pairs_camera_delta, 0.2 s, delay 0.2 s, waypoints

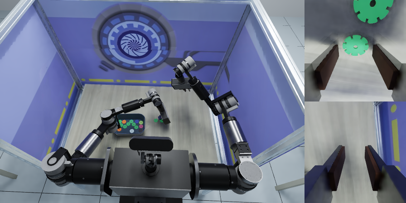R 248 -80 1272, 37 29 88, 93 -4 -37, 23. L 121 144 1423, 30 47 83, -26 -80 54, 40. Camera 1281, 0 -56 -83

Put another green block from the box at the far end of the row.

R: position x=-1 y=+1 z=+0 rotation rx=-0.2 ry=-0.2 rz=+0.0 grip=+1 | L: position x=-30 y=-22 z=-33 rotation rx=-2.0 ry=-4.3 rz=-4.5 grip=+1
